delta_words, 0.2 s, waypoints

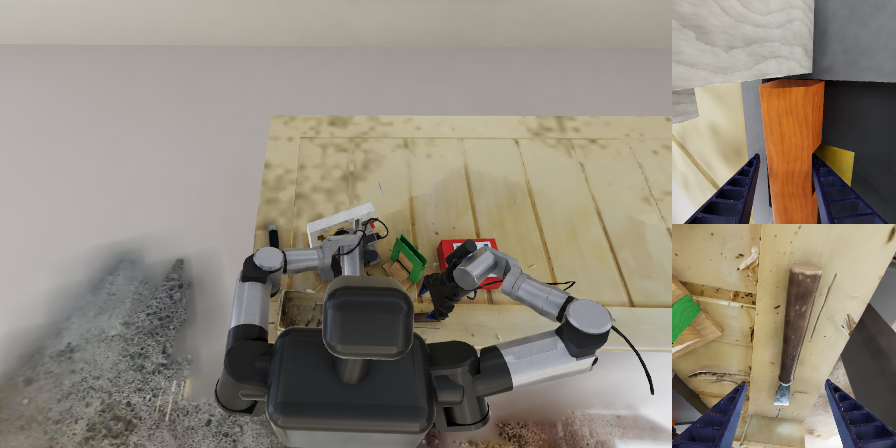R 256 1157 393, -25 97 0, 18 4 -98, 69. L -1 1231 651, -7 81 58, 31 57 -77, 45. Camera 1269, -1 86 51, 100 2 0

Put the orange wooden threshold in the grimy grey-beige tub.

R right 36 up 7 away 28 tipaway 6 ccw 13 tipright 5 open 1 L right 1 down 2 near 1 tipaway 0 close 45
